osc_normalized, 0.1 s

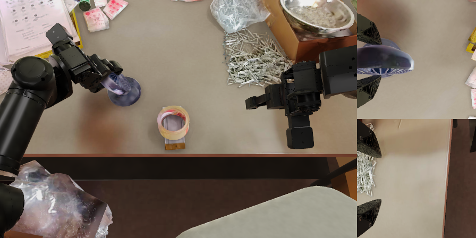R 510 -218 121, 34 0 -94, 0 100 0, 78. L 654 241 98, 44 -13 -89, 47 -81 35, 56. Camera 135 64 815, 45 -3 -89, -8 -100 0

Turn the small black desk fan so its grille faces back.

[0.000, 0.000, 0.000, 0.000, 0.000, 0.000, -0.68, -0.009, -0.005, 0.012, -0.001, 0.002, 0.060, 0.25]
